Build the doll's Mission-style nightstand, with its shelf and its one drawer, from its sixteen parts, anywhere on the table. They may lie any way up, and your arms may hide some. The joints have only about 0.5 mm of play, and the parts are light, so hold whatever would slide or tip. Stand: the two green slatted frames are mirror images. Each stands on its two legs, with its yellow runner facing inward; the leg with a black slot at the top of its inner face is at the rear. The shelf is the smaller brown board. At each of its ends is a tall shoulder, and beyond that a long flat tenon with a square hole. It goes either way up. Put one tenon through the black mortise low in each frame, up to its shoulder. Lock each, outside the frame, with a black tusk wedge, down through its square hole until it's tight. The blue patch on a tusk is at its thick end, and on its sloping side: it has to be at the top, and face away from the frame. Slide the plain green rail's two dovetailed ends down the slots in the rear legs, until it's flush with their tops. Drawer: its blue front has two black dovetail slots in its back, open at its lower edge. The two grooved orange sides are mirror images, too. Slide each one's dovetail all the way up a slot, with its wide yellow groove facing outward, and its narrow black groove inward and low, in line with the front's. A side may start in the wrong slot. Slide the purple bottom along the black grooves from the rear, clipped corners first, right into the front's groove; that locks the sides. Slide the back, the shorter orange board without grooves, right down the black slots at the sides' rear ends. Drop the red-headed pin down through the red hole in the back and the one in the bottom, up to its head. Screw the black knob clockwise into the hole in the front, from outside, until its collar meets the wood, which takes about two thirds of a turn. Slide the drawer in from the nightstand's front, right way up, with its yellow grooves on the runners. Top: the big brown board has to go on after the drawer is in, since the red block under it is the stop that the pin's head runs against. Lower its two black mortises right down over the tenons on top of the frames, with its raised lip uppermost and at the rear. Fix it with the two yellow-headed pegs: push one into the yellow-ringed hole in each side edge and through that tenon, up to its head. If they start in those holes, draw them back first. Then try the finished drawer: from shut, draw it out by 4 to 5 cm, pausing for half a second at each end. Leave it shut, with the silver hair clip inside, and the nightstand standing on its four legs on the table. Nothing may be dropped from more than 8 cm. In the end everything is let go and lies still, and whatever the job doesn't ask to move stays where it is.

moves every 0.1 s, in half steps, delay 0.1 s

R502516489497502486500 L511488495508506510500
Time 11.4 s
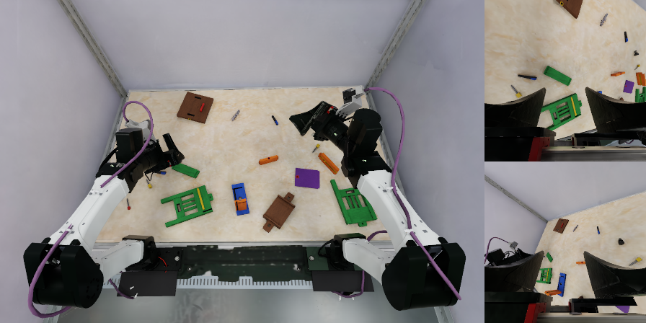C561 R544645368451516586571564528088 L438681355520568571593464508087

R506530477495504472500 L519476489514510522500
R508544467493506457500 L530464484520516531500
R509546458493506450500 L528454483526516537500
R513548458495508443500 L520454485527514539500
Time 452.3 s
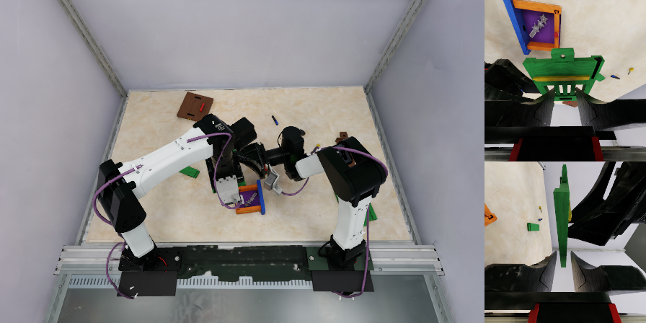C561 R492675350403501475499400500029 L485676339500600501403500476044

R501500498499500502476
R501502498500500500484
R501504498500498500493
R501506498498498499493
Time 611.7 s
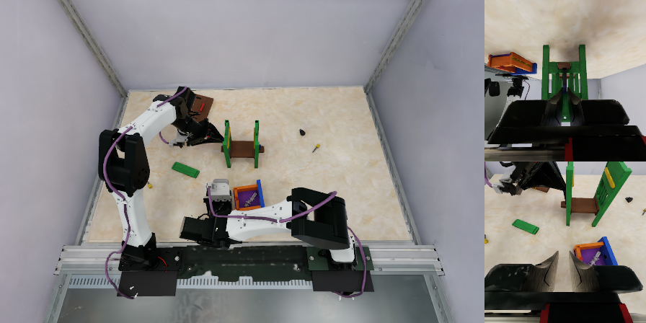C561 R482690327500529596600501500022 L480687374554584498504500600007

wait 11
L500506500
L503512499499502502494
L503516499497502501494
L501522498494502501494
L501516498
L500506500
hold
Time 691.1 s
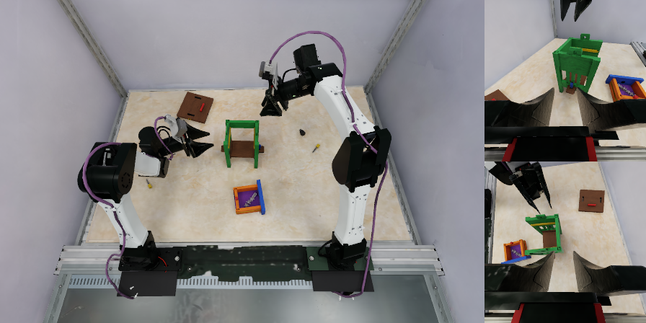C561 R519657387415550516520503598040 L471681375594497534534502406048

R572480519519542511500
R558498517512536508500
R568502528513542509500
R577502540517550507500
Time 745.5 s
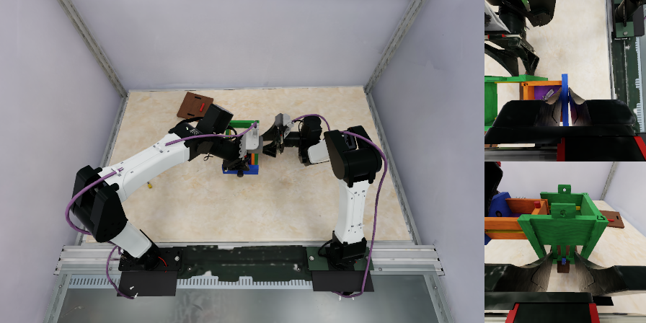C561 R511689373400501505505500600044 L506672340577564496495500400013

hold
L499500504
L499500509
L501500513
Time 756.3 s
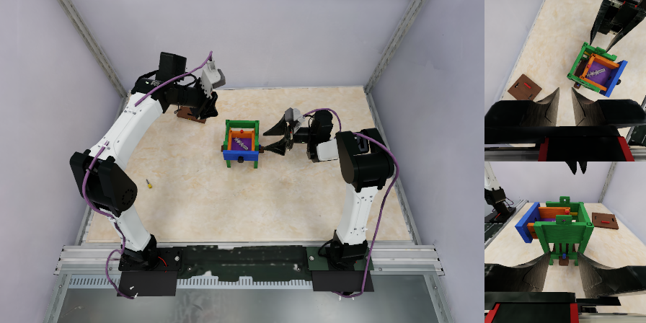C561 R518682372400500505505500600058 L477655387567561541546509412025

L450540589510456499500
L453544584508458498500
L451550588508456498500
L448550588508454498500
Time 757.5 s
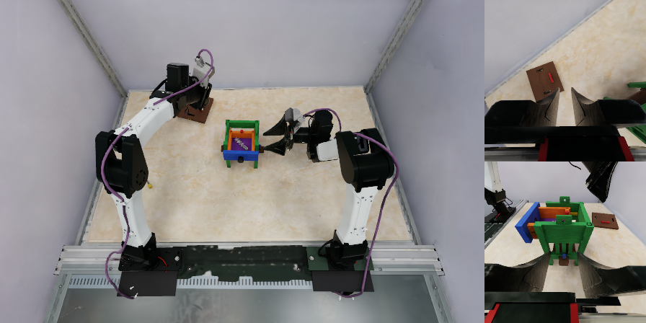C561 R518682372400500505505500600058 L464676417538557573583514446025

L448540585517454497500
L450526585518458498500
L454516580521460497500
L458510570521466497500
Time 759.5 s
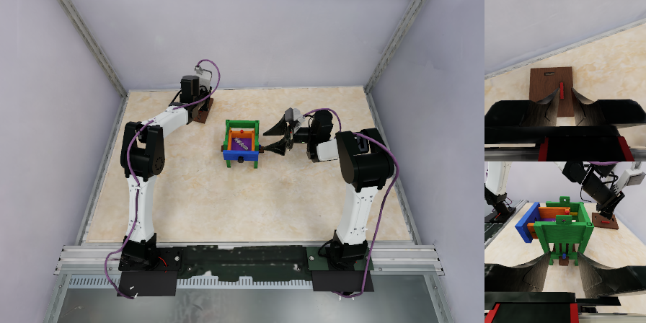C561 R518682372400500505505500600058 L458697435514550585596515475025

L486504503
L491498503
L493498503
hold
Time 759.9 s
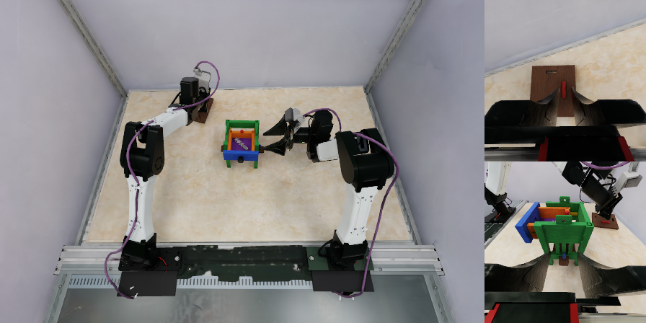C561 R518682372400500505505500600058 L456697436512550586596516477025

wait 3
L500514500
L502524501
L502530501
L500524500
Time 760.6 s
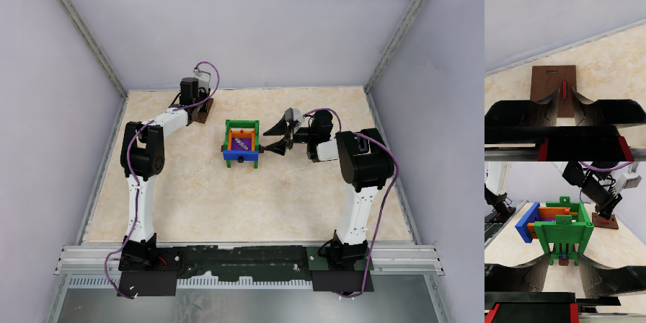C561 R518682372400500505505500600058 L456700436512550586596516478025

L500518500
L501510503
L501510506503500502500
L501516506
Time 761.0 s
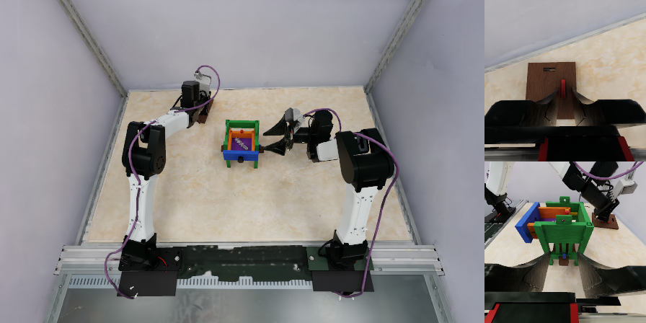C561 R518682372400500505505500600058 L456702436511550586596516478025

L501520503
L501512503
L502504501
L501496503
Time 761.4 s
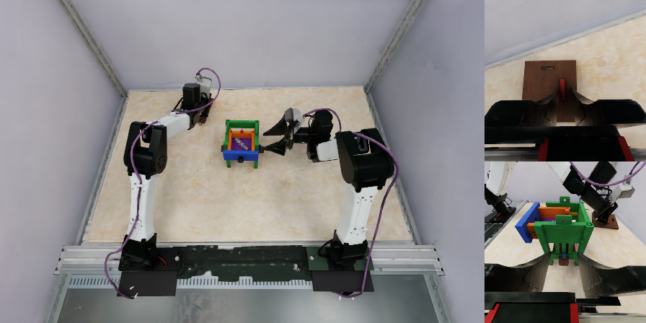C561 R518682372400500505505500600058 L456706436511551585596517478025

L501494503
L502496501
hold
hold
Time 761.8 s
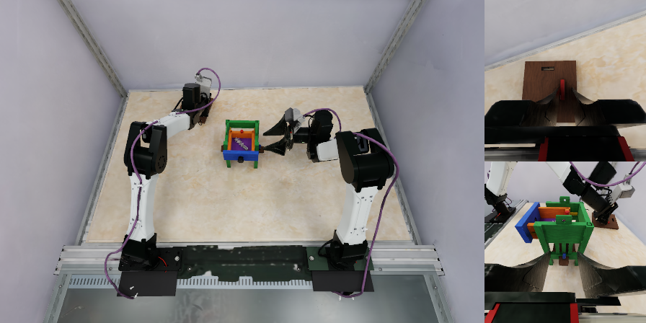C561 R518682372400500505505500600058 L456705436511550586596517478025

hold
hold
L497498501
L492496502
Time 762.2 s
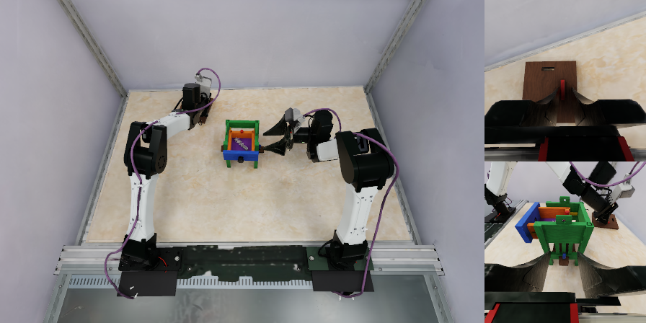C561 R518682372400500505505500600058 L456705436511550586596517478025

L489496502
L488496504
L489496502
L493496503
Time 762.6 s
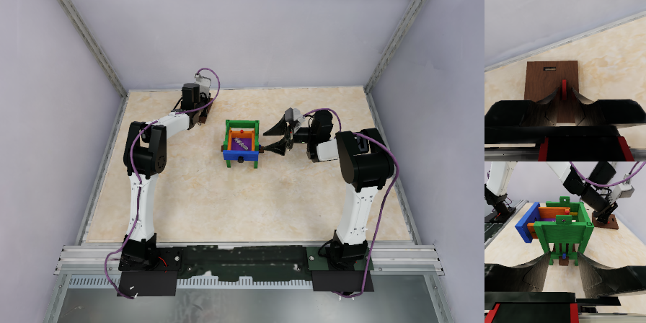C561 R518682372400500505505500600058 L454705436510550586596518478025

L499494502
L502496501
L502496501
L502496501
L502496501
L502496501
L502496501
L502496501
L502496501
L502496501
L502496501
L503496499500500500475
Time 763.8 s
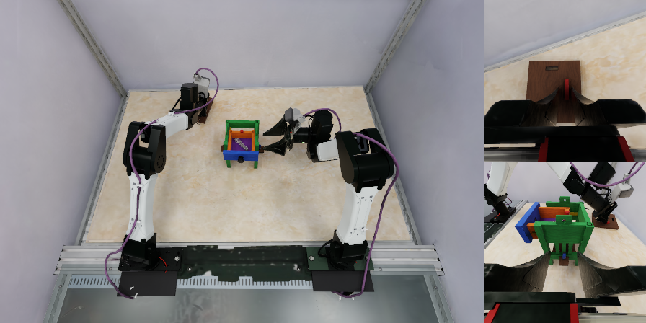C561 R518682372400500505505500600058 L453705437510550586596518479025

L503496499500500500475
L502496501500500500485
L500496500500498500493
L500496500500498500493
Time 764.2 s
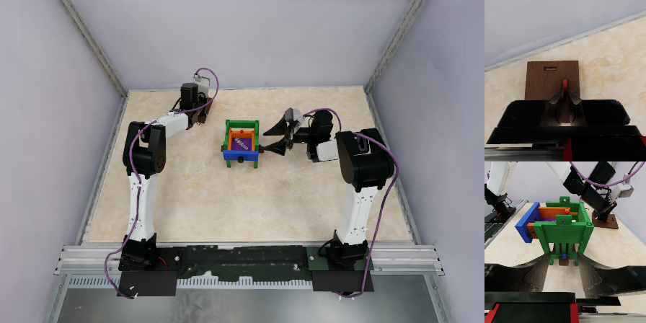C561 R518682372400500505505500600058 L454705437511550586596517478008

L500496500500498500493
L500492500
L500488500
L499484502
L499480502
L500474493
L502468482
L502462475
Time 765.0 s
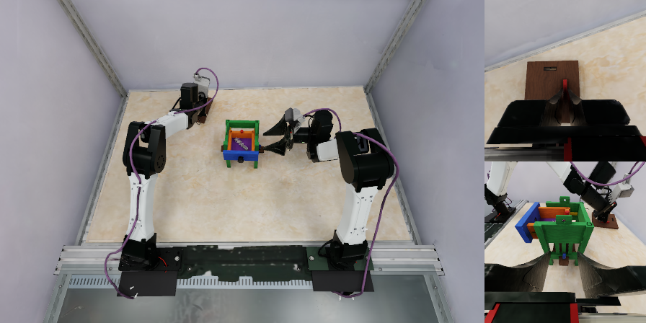C561 R518682372400500505505500600058 L454705437511551586596517478008

L498456467
L500448464
L502442465
L504444476507500497493
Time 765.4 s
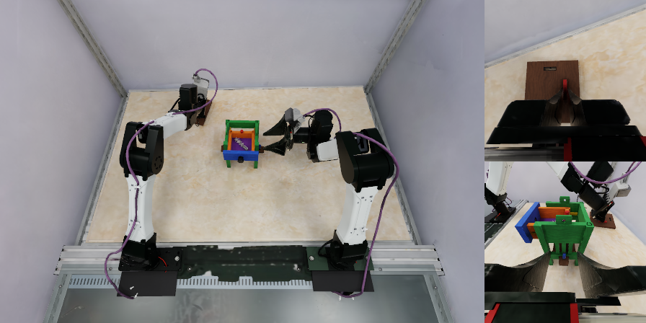C561 R518682372400500505505500600058 L453705432510554584596517477008

L506444487509500497493
L508446498511500498493
L509448501511500498493
L509448501511500498493
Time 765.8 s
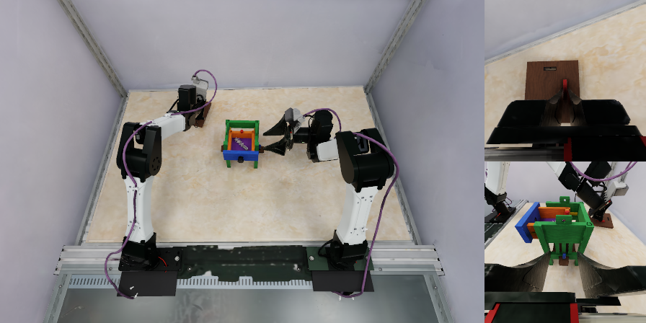C561 R518682372400500505505500600058 L452704430510554583596517477008

L509450501511498498493
L509458504509498497493
L507476504507498497493
L502496504
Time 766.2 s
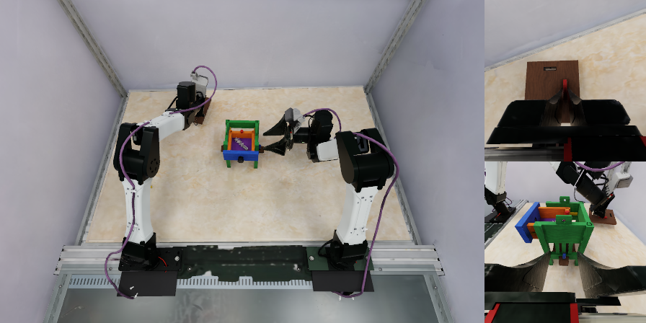C561 R518682372400500505505500600058 L454698430511551585596518477008

L497508505
L495510504
L495510504
L496510502
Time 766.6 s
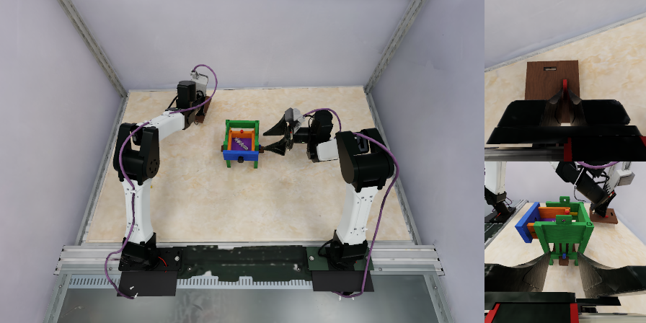C561 R518682372400500505505500600058 L454696430511550586596517478008

L497512501
L497514501
L496514499
L497514501
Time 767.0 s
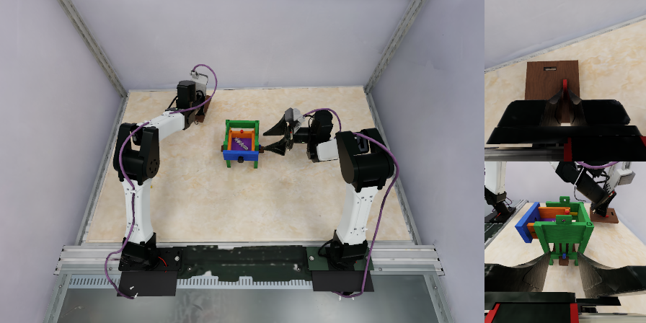C561 R518682372400500505505500600058 L454696431511549587596517479008

L497512501
R513494499500500500464 L482494488
R526486498500500500464 L465474477
R534482496500500500474 L455450463
R536478493 L447412460
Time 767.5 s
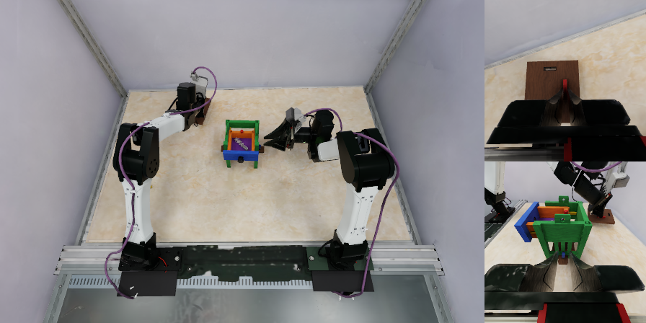C561 R519682373400500506506500600023 L452699428510552585596517479008

R531474487 L450376464507502500493
R534460467498496499500 L471372449505500496493
R541448453497496498500 L489398430496498495493
R546446446495498497500 L500436418486496493493
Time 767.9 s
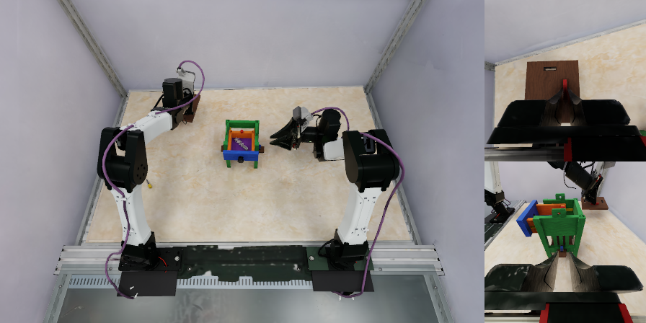C561 R526681372400501509509504600022 L443684423506549587597516484008

R533448433492500497500 L510466406477490492493
R520464417486504496500 L519480397472484488493
R507480406479504496500 L524484393470480487493
R497480404478506493500 L524480393471478486493
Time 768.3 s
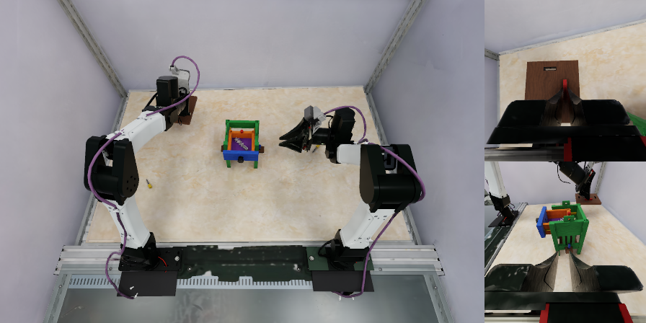C561 R531674362401503512513507599022 L445680411504556583599510488008

R489482408479512491500 L517478396473476487493
R485488403478514490500 L511482394472474488493
R484496424481510492500 L506490412477480492493
R480496429482510491500 L509494412476478493493
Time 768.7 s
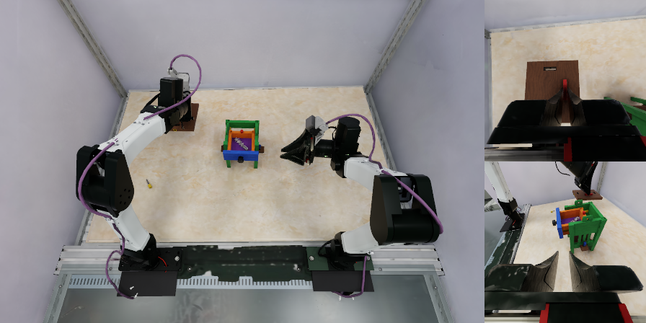C561 R530670349402508518519512597022 L448675400500563578600503498008

R476498428481514489500 L509498407474478492493
R471502411477516487500 L511496397471474490493
R477498429482512491500 L507494413476480493493
R477498437483514489500 L507492411476478493493
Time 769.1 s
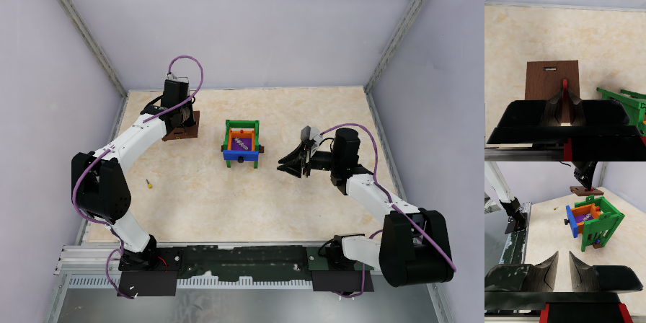C561 R526668337404514522524514596022 L451675390497570571600497507008

R476510436480518487500 L505492407476478493493
R466516417477520484500 L510492396471474493493
R466508414483520486500 L515486387471472490493
R469508424486524486500 L515486380469470489493
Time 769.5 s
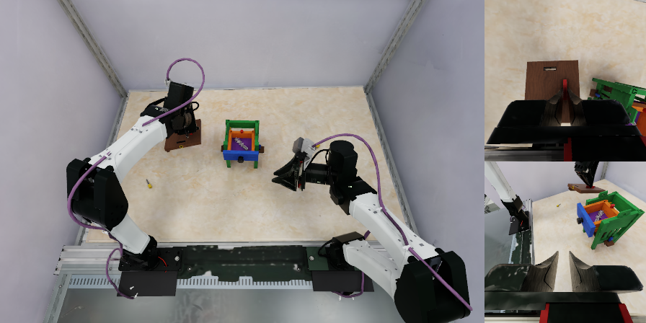C561 R520667326406521526529516594022 L454675379494577564598493518008

R477518444484524484500 L510484391471470490493
R482524452484526484500 L510482391470470492493
R483524460486528486500 L511480390470468492493
R486520467491526489500 L509478397473470494493
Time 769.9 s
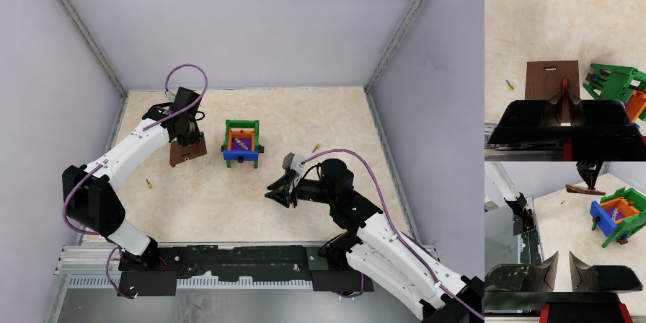C561 R515667315409528530535516592022 L458675367492585553595490531008

R485516468495524489500 L510478391471470493493
R486510474497526491500 L511478387470468492493
R486508478498524492500 L508480395471470493493
R484504477502524494500 L512482388470470492493
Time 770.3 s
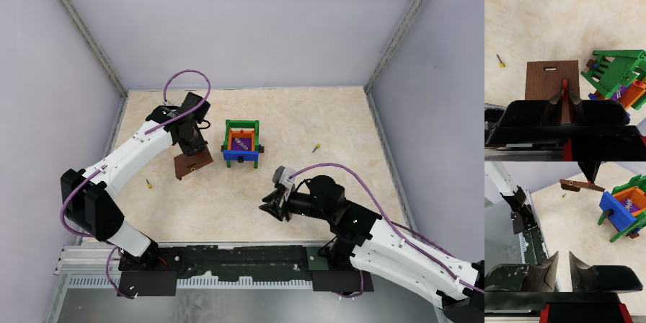C561 R511670306412534532539515591022 L462674355490590543589489544008

R480498479505528496500 L516484383468470490493
R481494482506526499500 L516484390469472489493
R473494479506526499500 L517486384466472489493
R469492482507530500500 L519488382465470488493
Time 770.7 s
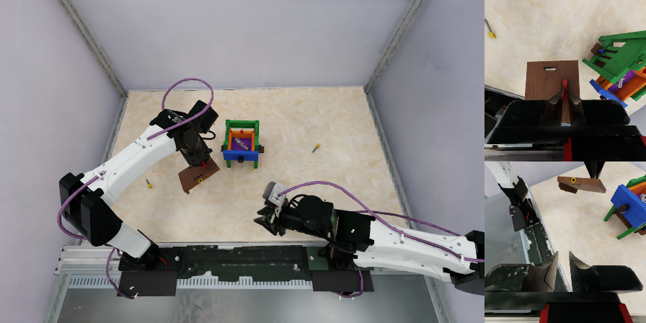C561 R507672299415538536542511590022 L466674346491593535583488554008

R467484485509528504500 L515492387465472491493
R452474475513526509500 L516496383462472492493
R440464479515530517500 L515500380460472492493
R433458477514528519500 L510504384458474494493
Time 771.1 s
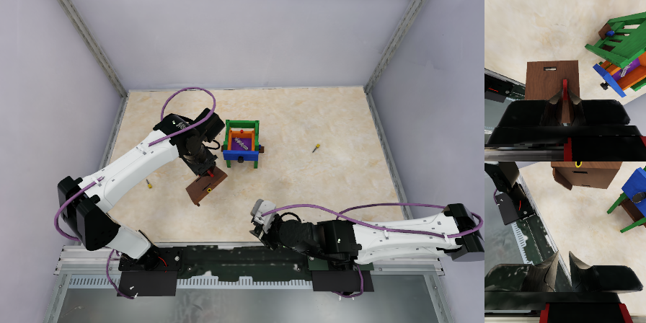C561 R504679293421545543548501588022 L473673336495596526575486565008

R430464496509524523500 L511508380456472494493
R433474525505522525500 L510512377456470494493
R448464530500518529500 L516520390459474497493
R461458522498512528500 L520528405461476498493
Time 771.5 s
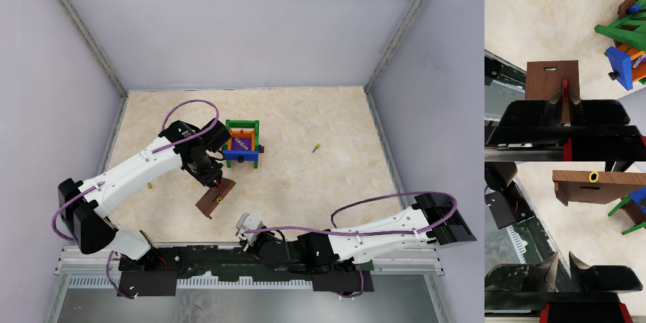C561 R496683290425543550553494585022 L479674325501599516565487575008

R474454509500506524500 L520538441467482502493
R481458507500506522500 L518546469474488507493
R485464504501504517500 L517550485477494509493
R489468505500504514500 L515550488479498510493
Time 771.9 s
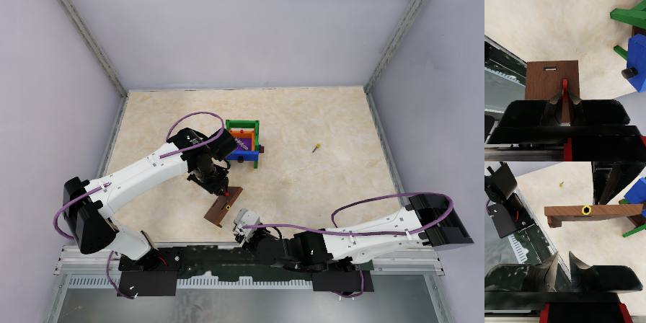C561 R493681292424539552556498583022 L485679322504600508558491581008

R491474503499504512500 L507538483482500509493
R493478503500504507500 L502528479482500509493
R494482501500502507500 L497524476482500509493
R496486502 L495524475482502509493
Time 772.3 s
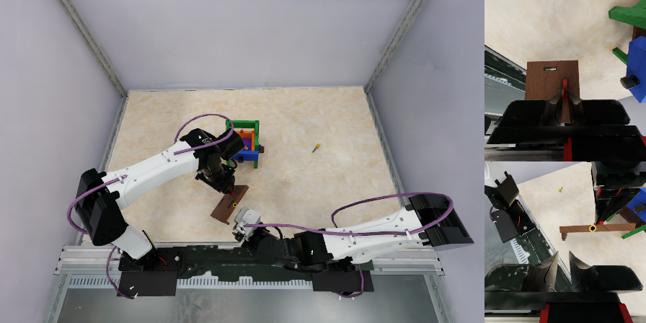C561 R492679293424536554557499582022 L488683324504600508558491581008

R496488499 L495522475482502509493
R498494499 L495520475483502510493
L494520477483502510493
L494520477483502510493
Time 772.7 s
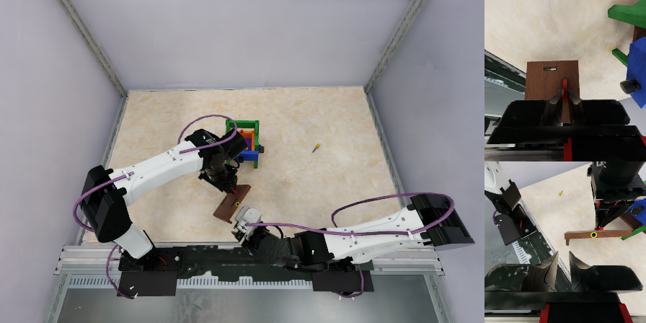C561 R492677293423534554557501582022 L490686325504600508558492581008

L492514473483502510493
L490508472483502510493
L487504469483502510493
L485502468483502508493
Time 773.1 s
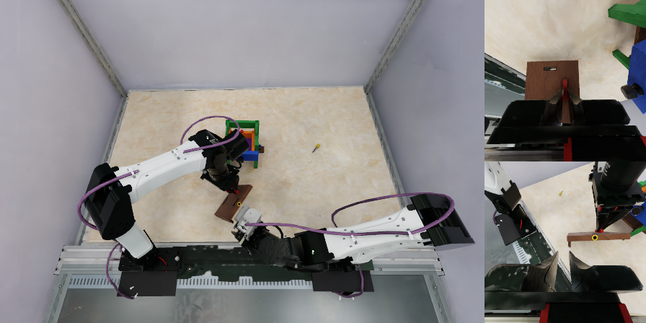C561 R492677293423534554557501582022 L490687326503600508558492581008

L485502468483502508493
L485500468484502509493
L486502471484502509493
L486500474487502508493
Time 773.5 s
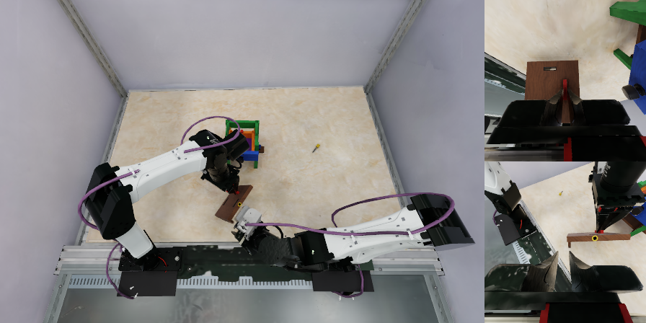C561 R492677293423534554557501582022 L491688325503600506558493581008

L487498477490500508493
L486498481493500507493
L487498487494500506493
L492498494
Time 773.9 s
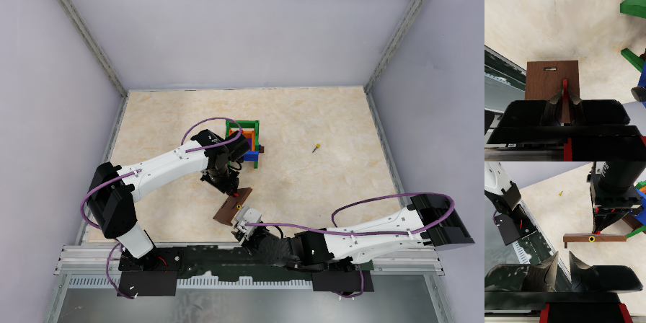C561 R492677293423534554557501582022 L490688323501600502558498581008

L496500499
hold
hold
hold
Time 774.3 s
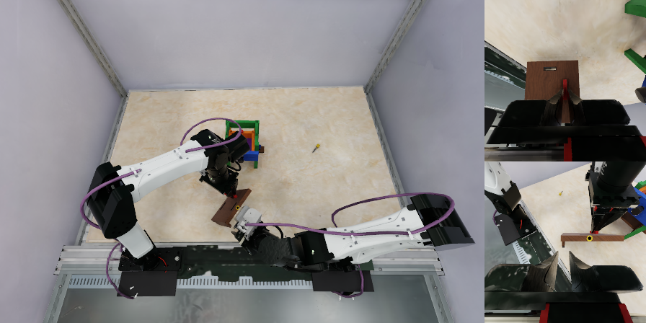C561 R492677293423534554557501582022 L489687322500600500558500581008

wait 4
R491506506
R483510510
R478512512
R477510509
R475504505502498504500
R475496505504498505500
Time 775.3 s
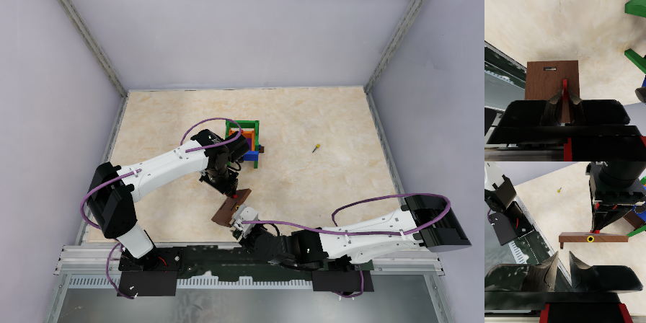C561 R491680295424536554558500581022 L489687322500600500558500581008

R474498507504498505500
R473498508504498505500
R472498510504498505500
R477496506504498505500
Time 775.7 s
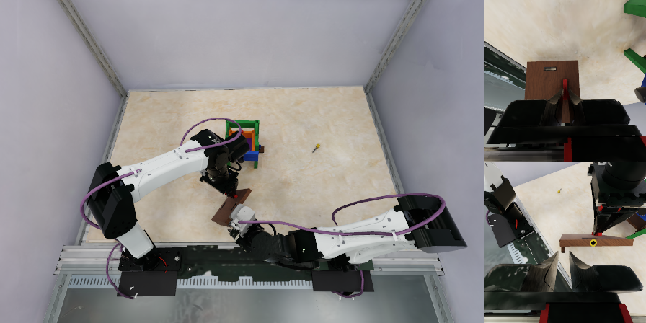C561 R488681296424535555558500581022 L489687322500600501558499581008

R482494502504496505500
R486492500503496507500
R488492499
R490496501
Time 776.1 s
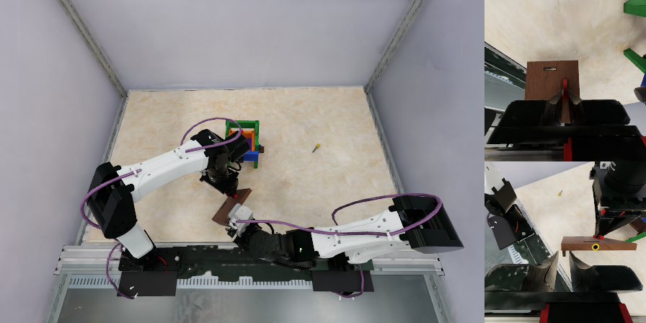C561 R487680296423534554558501582022 L489687322500600501558499581008

R493500500
R494502501
R497504501
hold
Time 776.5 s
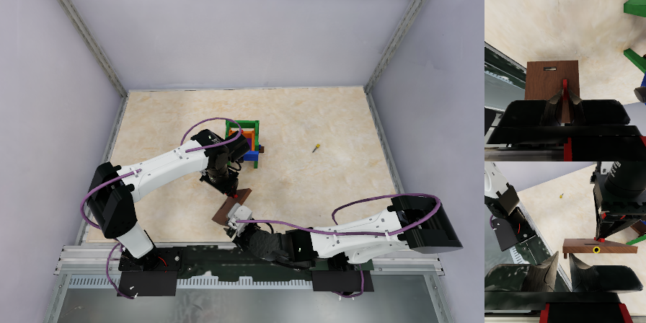C561 R486680296422532554557501582022 L489687322500600501558499581008

R503504499
R503504499
R503506499
R503506499
R503506499
R503504499
R503504499
R503504499
R503504499
R504504501
R503504502
R503504502
R503504499
R503504499
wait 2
